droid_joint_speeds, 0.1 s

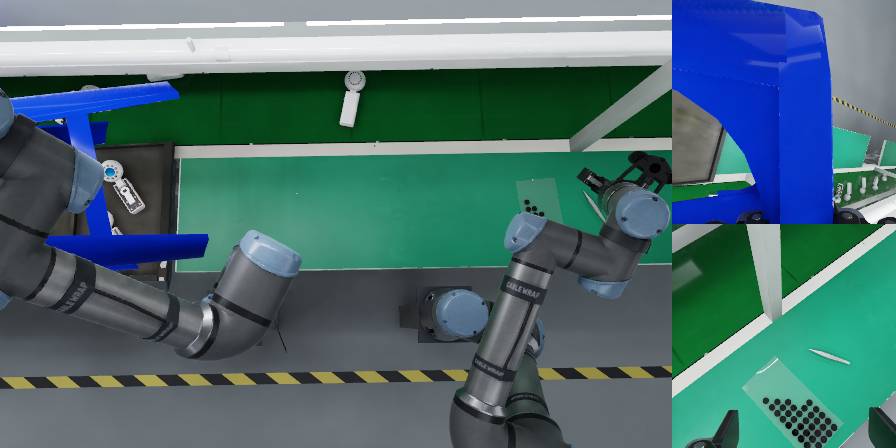R joints -110 -54 -112 -77 81 16, 257 -589 411, 36 -30 -88, -63 -77 1, 88. L joints -28 -75 -53 -101 116 -127, 183 623 760, -12 72 -69, -27 64 72, 31. Camera -17 6 1494, 19 0 -98, -2 -100 0

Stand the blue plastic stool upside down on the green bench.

[0.00, 0.00, 0.00, 0.00, 0.00, 0.00, 0.00, -0.13, 0.14, -0.19, -0.11, -0.25, -0.08, 1.00]
